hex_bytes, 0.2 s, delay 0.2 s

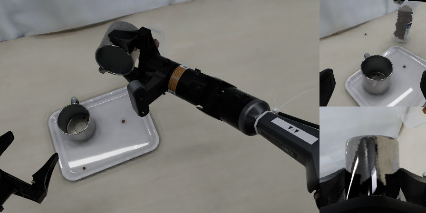R -79 531 316, -81 23 54, 6 95 -31, 79. L -254 583 129, 38 40 84, 91 0 -41, 99. Camera 773, 0 94 35, 100 0 0

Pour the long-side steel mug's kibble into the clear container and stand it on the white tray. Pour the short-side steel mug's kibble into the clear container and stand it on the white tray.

7AC90F7F07867DD99C72F800800800800800800000
